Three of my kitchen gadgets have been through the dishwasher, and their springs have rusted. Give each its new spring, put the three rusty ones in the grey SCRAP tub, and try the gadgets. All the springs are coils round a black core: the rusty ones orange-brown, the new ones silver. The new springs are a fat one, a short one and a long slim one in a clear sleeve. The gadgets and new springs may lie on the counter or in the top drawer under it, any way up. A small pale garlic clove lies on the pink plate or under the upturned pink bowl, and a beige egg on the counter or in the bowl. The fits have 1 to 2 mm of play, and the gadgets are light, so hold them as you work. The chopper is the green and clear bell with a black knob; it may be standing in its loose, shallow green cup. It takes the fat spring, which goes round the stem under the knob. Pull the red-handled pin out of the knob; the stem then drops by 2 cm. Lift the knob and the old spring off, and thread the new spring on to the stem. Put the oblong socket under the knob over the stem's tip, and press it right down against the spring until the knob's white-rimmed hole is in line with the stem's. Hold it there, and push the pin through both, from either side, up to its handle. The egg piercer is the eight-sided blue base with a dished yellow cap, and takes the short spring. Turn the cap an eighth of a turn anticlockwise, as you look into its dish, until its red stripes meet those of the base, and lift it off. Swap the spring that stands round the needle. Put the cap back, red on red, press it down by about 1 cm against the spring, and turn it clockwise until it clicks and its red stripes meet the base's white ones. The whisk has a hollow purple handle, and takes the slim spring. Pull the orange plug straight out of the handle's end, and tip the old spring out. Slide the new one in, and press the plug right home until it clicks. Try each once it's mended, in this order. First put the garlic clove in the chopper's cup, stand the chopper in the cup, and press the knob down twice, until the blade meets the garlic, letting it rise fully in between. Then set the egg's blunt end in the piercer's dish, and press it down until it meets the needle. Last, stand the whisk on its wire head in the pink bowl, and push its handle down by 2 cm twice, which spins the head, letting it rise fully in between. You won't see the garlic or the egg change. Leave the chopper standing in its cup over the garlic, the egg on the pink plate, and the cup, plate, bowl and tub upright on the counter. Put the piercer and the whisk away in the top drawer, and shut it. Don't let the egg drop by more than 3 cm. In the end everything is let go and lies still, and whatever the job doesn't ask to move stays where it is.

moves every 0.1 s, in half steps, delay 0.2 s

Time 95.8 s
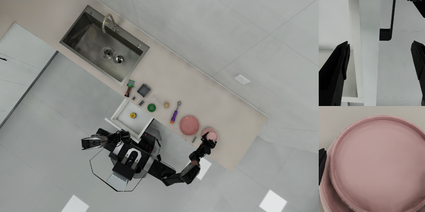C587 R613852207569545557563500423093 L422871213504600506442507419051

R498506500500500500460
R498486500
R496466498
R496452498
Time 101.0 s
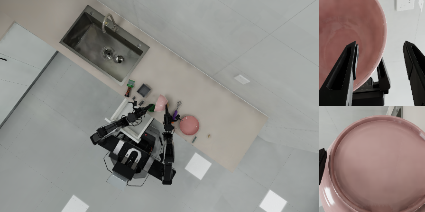C587 R516838274491503600504600497093 L489821275583500556509401487037

R492494500
R492494500
R492494500
R494494500
R498496500
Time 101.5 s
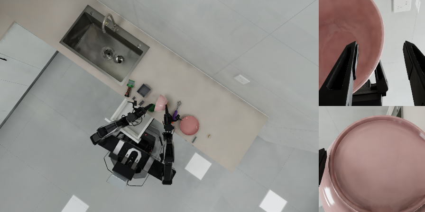C587 R515837274491503600503600497093 L489820275583499556508401487037

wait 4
L512498502500500502500
L522498506
L532498506500502504500
L534500506
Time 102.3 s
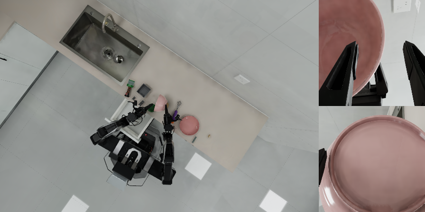C587 R515837274491503600503600498093 L490820276583499556508401487037

L532500504
L526500502500502502500
L518502500
L516500500
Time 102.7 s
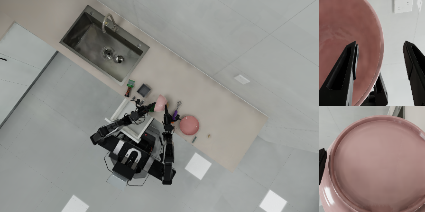C587 R515837274491502600503600498093 L495820278583501556509401488037

L516502500
L518504500
L518504500
L512504498
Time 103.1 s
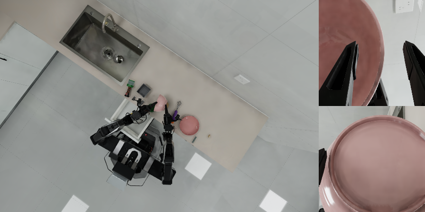C587 R515837274491502600503600498093 L498819279583501556509401488037

L508504496
L508502496
L506502496502502502463
L504502496502502502463
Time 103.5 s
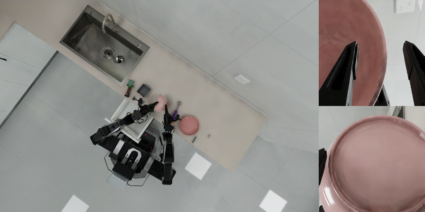C587 R515837274491502600503600498093 L500820279583501556509401488037

L504502496500500502478
L502504496498500502494
L504504496498502502494
L502504496498502500494
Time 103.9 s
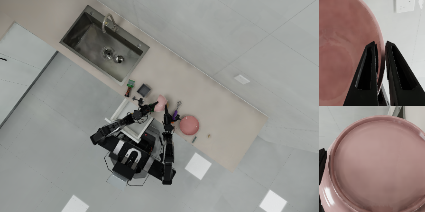C587 R515837274491503600502600498092 L500819279583501556510401486007

L502504496
L502504496
L502504496
L502502498
L502502498
L502502496
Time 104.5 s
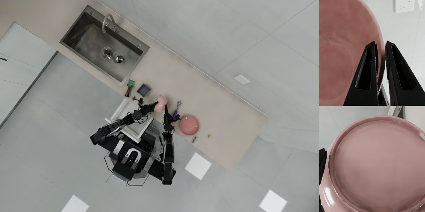C587 R515837274491502600503600498092 L500819279583500556510401486007

L502504496
L502504496
L502502496
L502502496
L502502496
L502502496
L502502498
R498500500500500500514 L502502498
L502502498
L502504498
L502502496
L502502496
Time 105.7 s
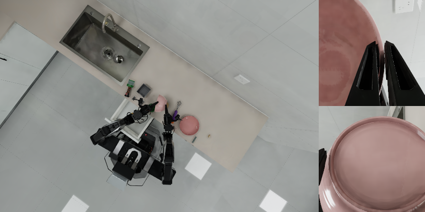C587 R515837274491502600504600498093 L500819280583500556509401487006

L502502496
R500502478 L502502496
R503500456 L502502496
R505500442
R507498440
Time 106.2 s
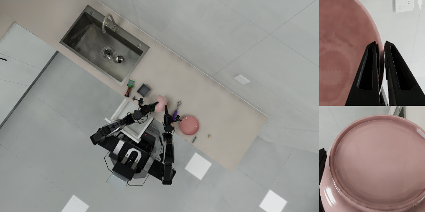C587 R515837271491502600504600499093 L500819279583501555509401488006

R506504462
R508508484
R508508496 L500496500
R508512498 L500496500
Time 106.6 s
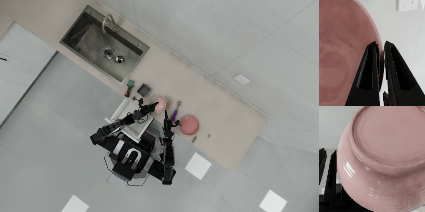C587 R514835263490500600504600500093 L500821279583502555511401488006

R508512498 L500496500
R508512498 L500496500
R508512498 L500496500
R508512498 L500496500
R508512498 L500496500
R508512498
R506510498
R502508500
R502504500
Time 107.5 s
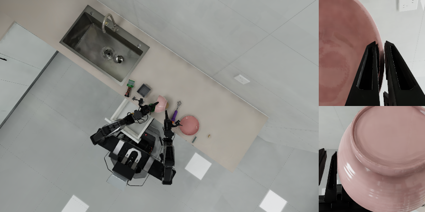C587 R515835263491501600503600500093 L500821279583502555511401488006

hold
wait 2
R506498496498502490471 L506504502506500508496
R510492490496504480471 L510510506512502516496
R518476478494508464483 L520526510520506530496
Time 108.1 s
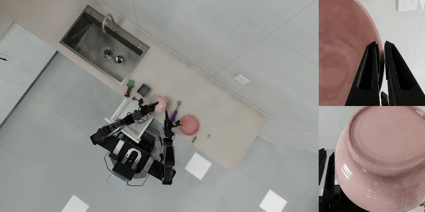C587 R515836263491502600505600499087 L501821279583502555511402487006

R526464468493510450500 L526538514527508542496
R528458460491508446500 L528540516531510544496
R531458456489508446500 L526540516531510544496
R531462450487508446500 L522542514531512544496
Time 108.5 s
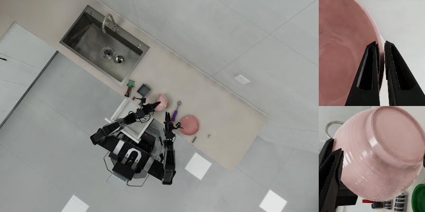C587 R519834258496510599533594492065 L505824280585512552532411468006

R529464448487506446500 L520538512531516544496
R529468442485504446500 L516540512529518544496
R529472440483502446500 L514540512529518544496
R529474436483500446500 L510540510529522542496
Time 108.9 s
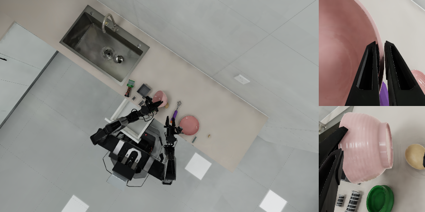C587 R525828249506520598567571481065 L510832282584527548552436443006

R527476434483500448500 L508538506528524540496
R527480430481500448500 L502540506528526540496
R525482428479498450500 L500538504528528540496
R521484436481498458500 L496538502528530538496
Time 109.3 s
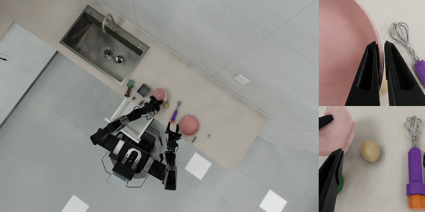C587 R530825237515530594590536474065 L512839282581542541555469422006

R519486444484498464500 L494538500526532538496
R512490462490500476500 L490538498524532536496
R508494476494500486500 L488536498524532534496
R504498488496500492500 L488542498516526526496
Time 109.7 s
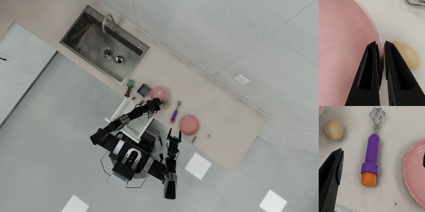C587 R534823225523537590596505473065 L511846282576556533538501408006

R502500494 L490548498510518518496
L490548502504508510496
L494544502
L494532502
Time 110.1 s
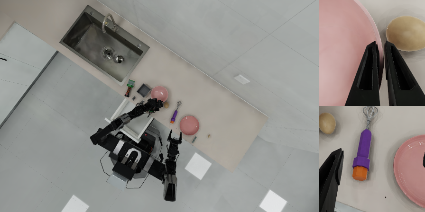C587 R534823223525538589596500473065 L510852281573563527521517404006

L494522502
L494516500498498504532
L494516500496498504532
L494514500496500504522
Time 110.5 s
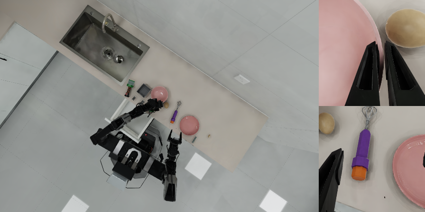C587 R535823223525538589596500473065 L510855281573563527520518404010

L494514500498500504505
L494514500
L494514500
L496512500
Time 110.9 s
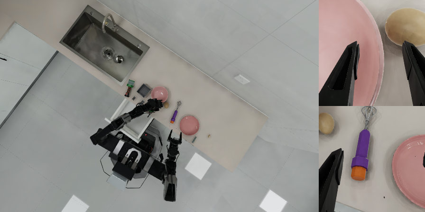C587 R535823223525538589596500473065 L510855281573563527521518404036

L496514500
L494514500
L494514500
L496512500
L496512500
L494514500
L494514500
L494514500
L494512500
L496512500
L496514500
L494514500
L494514500
L490504498
L486492494
L478472490
L472454486
L456454503494490504540
L442462521490480506540
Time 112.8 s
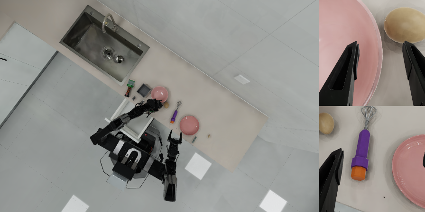C587 R535823223525538589596500473065 L508851280573563527520518404036

L417480557486466510529
L403490579482458512510
L397494589480454512500
L397492591480454512500
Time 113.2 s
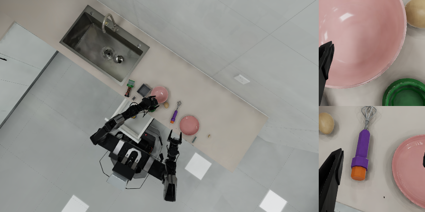C587 R535823223525538589596500473065 L496842285566567534535512407078

L395500583482454510500
L395508579484452510500
L387532563482452512500
L385542557482454508500
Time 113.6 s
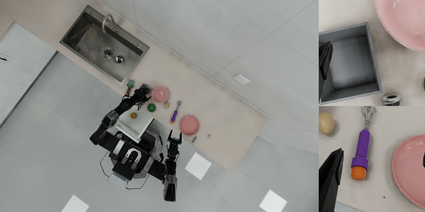C587 R535823223525538589596500473065 L477840302549575544563504422079

L379552549482454510500
L379550549484454510500
L398544539484460508500
L410542531486466508500
